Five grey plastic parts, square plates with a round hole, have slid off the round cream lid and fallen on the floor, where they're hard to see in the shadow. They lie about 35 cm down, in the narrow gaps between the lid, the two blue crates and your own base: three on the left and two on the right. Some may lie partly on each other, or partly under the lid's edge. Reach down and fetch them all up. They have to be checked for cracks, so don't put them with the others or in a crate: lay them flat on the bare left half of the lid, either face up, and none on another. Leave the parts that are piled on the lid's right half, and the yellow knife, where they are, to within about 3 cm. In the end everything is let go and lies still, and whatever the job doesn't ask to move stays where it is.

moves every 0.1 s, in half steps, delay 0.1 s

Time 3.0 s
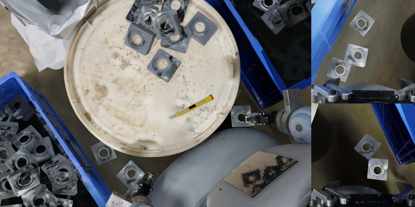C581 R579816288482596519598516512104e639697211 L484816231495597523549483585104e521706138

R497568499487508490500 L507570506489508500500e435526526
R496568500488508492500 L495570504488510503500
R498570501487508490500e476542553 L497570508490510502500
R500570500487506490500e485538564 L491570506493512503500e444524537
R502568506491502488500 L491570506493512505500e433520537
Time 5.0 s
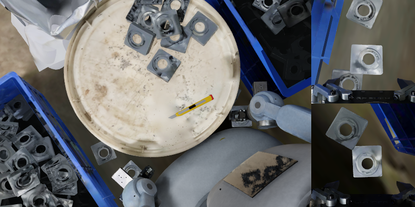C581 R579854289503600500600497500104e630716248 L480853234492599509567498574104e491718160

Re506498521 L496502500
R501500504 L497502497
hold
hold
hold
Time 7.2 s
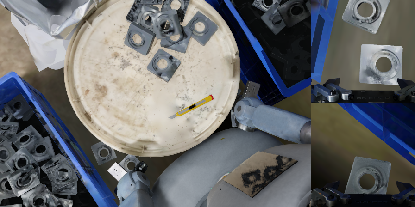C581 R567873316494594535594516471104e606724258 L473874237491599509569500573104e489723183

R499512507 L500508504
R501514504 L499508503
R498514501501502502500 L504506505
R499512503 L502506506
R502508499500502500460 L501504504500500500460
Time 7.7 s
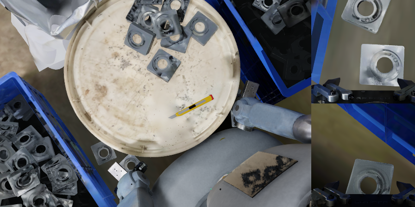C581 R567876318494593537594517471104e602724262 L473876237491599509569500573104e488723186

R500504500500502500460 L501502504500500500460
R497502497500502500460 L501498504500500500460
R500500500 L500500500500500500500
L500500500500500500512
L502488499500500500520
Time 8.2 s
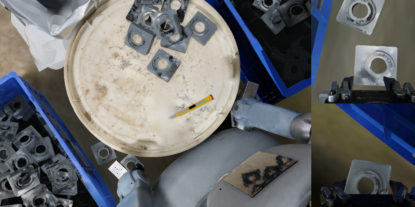C581 R567876318495593537594517471081e600724263 L474874240492599511569498572059e487723184

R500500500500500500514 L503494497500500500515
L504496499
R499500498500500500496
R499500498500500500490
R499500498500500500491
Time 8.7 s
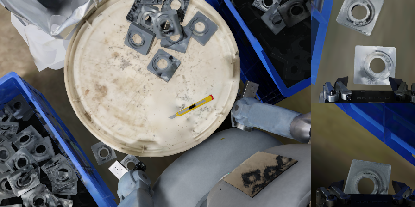C581 R568876318495593537594517471085e600724263 L474873240492599511570498572076e487722182

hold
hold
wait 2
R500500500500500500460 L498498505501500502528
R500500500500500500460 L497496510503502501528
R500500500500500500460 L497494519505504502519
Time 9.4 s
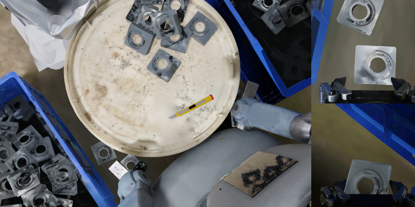C581 R567876318495593537594517471081e600724263 L474872240491599511569498572091e487722182

R500500500500500500460 L494494524509504505506
R500500500500500500460 L497506525509504505500
L501514519508504503500
L500516515505504502500
L498508512
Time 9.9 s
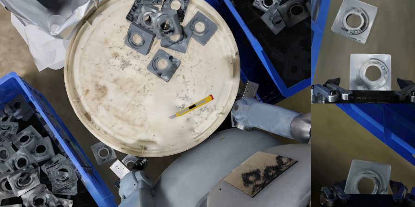C581 R567876318495593537594517471081e600724263 L473873244488598517571496570103e488723184

Re505498513 L497508508
Re506498515 L499510509
L501512508
L499512509
L499512507501502502500
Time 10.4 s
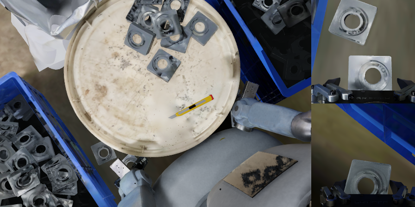C581 R567876318495593537594517471081e601724264 L472876245488598518572496569103e489723188

L498506505501502502460
L501502504503500501460
L500500506503500501460
L502500506500502500460e489498504
L501500504500502500460e489498504
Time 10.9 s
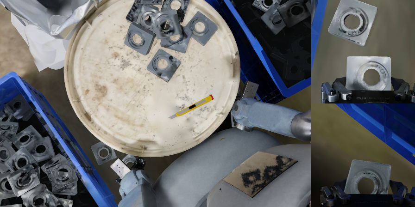C581 R567876318495593537594517471081e601724265 L472877246487597518572497570081e489723190

L501500504500502500460
L501500504
hold
R502482495 L501480497
R506464489501498502490 L501462493
R501442476500494506490 L508442493504498499490
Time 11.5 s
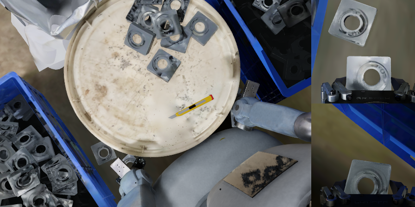C581 R569874318496593537594516471081e606723263 L471875245487598517572497569081e487722187

R499430464501492508490 L517428493507496497490
R493414460503490512490 L523412493509496496490
R493404455501488513490 L526400490509496496490
R499398453501488513490 L527392491510496498490
R497396454503488512490 L528390489510496498490
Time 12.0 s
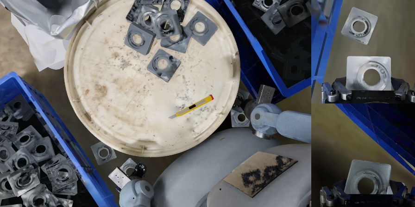C581 R572855309487592537595522478081e632715256 L474855240487597521569494572081e481716163

R501394454503488512490 L525390488509496496490e506458412
R503392458503486512490 L519390488508496499490e511458418
R506390461503486512490 L513388489506496500490
R506388461503486512490e575420483 L511388489
R507386463504484511490e570416487 L501386493504498500490
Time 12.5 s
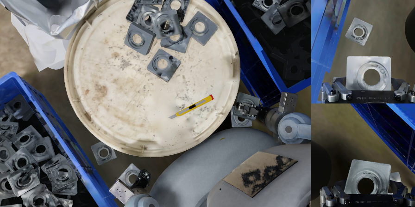C581 R575829298475590536595531490081e656697253 L478828235487596525566490574081e480704142

R507386465504484509490 L498386494506498500490e496450446
R504384473504482509490 L492388497e495452450
R497382477504480509490 L484390498504498500490
R487382484506478509490 L474388510
R477384490506476509490e533412541 L472390517
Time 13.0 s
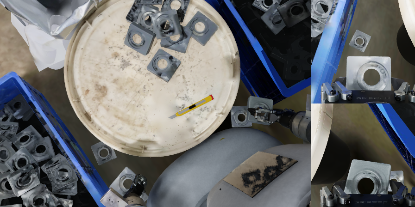C581 R577801291463586534593537507081e671674258 L475800232487595527565488575081e476692131

R462396498503478507490e520432539 L471406535505502502490
R454410503504478505490 L472422543503504503490
R446428511503480503490 L474440549
R446442511503482503490 L474448558
R441450515503484503490 L478458563503504501490e460520546
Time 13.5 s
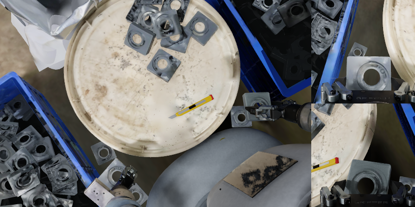C581 R568779291454584528588540526081e675661269 L469781240487595527566489574081e470690132

R438456516503484501490 L479462566e451518554
R433462520503486503490 L477468567501504504490
R432466518503486503490 L482474569499504503490
R432472518503486501490 L488480572500504500490e464530572
R428472520504488500490e476564494 L485482575501504502490e454518574
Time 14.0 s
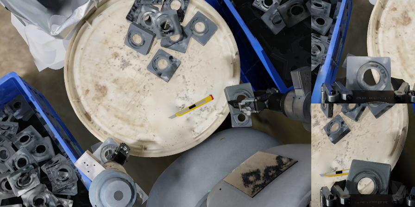C581 R553770295451584522584539539081e672667274 L465773255487596527568489572081e463697146

R428476520504488500490e469572493 L481488570499504503490
R428478518503488503490 L488490574498504501490
R426482521504490500490 L490494571498504501490e469514579
R430488519504490499490 L490494573501504502490e460502578
R426488519503488501490 L485496571499504503490
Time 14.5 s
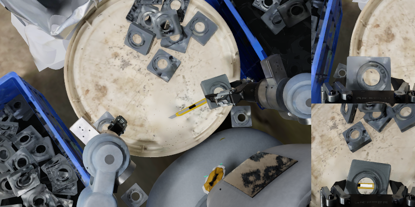C581 R536766299450584519579536549081e663684275 L462770273488596526571490570081e456703165

R429492522504490500490 L490498573498504501490
R430496519504490500490 L490500573498504501490e476498581
R429498515504490499490e438538555 L490502571496504501490e468488582
R430500519504490499490e436530566 L488502572
R429500522506488500490 L492504572498504501490
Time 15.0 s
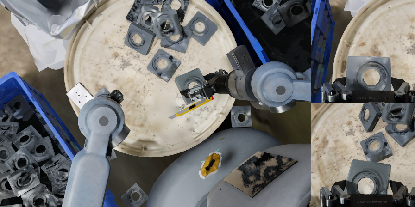C581 R519765303449584516574534558080e647699282 L460770290488596524574492567081e450703184

R432506518504490499490 L492508568498504501490e483484576
R431510515504492499490e433522548 L489508569496504501490e475474577
R431514517504492499490e433510559 L487510570496504501490
R434516518504490499490 L492512572498504501490
R436520517504490499490 L492514568e492476572
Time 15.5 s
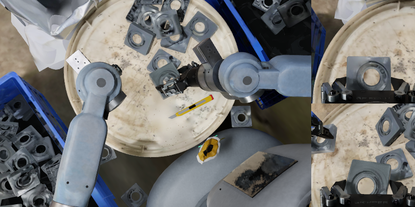C581 R502768307449585515569530566080e631705294 L458773308489597522576494565081e448700203

R435524515504490499490e435504543 L494514567498504501490e488466574
R437528514504492499490e434496550 L486516568497504503490
R438530518506492498490 L490520566496504501490
R442538512503492497490 L492526561e507470571
R449542512501492497490e442492534 L491528558498502501490e504464569
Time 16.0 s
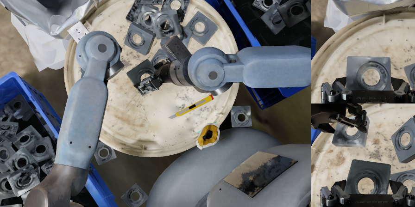C581 R486774310449585513564527572080e615707302 L458777325490597521578495562081e449696220

R470528510e465478542 L486516536
R479526513504496499490 L491520525499502503490
R479530506 L496528527e503474540
R480532504 L500528526498502501490e502468542
R484522502500498500490e476482527 L488516520
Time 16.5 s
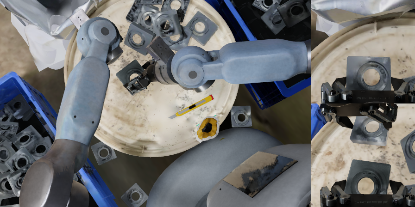C581 R478783312450586512561525575080e606705308 L458784333491598520579495560081e450690231

R488518503e481476533 L492516512
R493516509 L499518507
R497518503 L500516504e495476519
R496514500 L501514504e491470521
R492510497e488488513 L491510504
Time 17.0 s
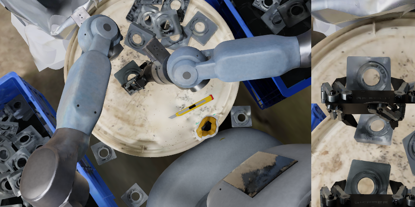C581 R477788313450586511560525576080e603703312 L457788336491598520580495560081e451687236

R495512498e488486518 L496510506
R496512501 L500512506
R499510503502498499490 L500510504e500482517
R497502499 L501506502e497482514
R495496498 L494498502
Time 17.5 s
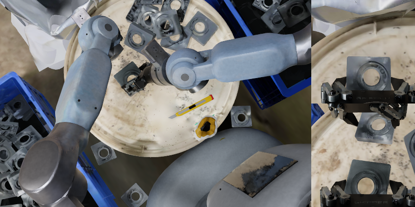C581 R476791313450586511560524576080e601701314 L457791336491598519580496560081e451684239

R495498498 L499498503
R494498496
R494498496
R495498498
R495498498
R495496498
R495496498
R495498498
R497498497
R497498497
R495498498
R495498498
R497498497
R496496495
R494496496
R494498496
R497498497
R497498497
R497498497
R497498497
R497498497
R497498497
R497498497
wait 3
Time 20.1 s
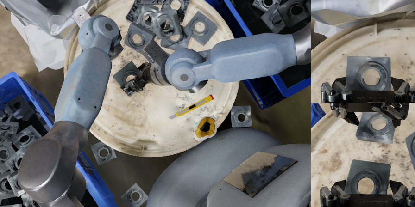C581 R476790313450586511560524577080e600701314 L456791336490598520580496560081e450683239

hold
R500500500500500500516 L500500500500500500516
R500500500500500500516 L500500500500500500516
R500500500500502500513 L500500500500500500513
L500500500500500500505
hold
